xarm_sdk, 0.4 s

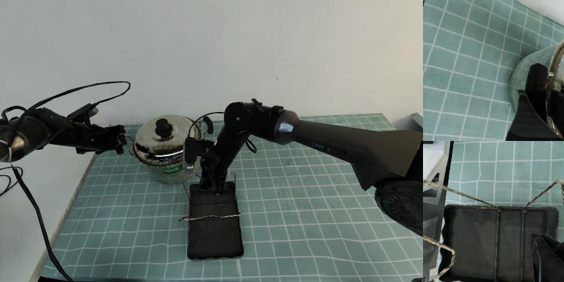R 262 68 128, -16 43 -89, 99 9 -14, 1. L 400 331 151, 53 -18 -83, 20 -92 34, 26. Camera 16 30 573, 67 3 -75, -1 -100 -5
right.set_servo_cartesian([261.9, 68.2, 128.1, -171.2, -25.8, 91.5])
right.set_gripper_position(8)
left.set_servo_cartesian([400.0, 330.7, 151.2, 157.9, -26.9, 22.9])
left.set_gripper_position(216)

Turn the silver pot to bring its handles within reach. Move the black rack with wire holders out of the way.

right.set_servo_cartesian([261.6, 73.6, 129.3, -171.0, -25.8, 91.5])
right.set_gripper_position(0)
left.set_servo_cartesian([400.0, 330.8, 151.2, 157.9, -26.9, 22.9])
left.set_gripper_position(0)
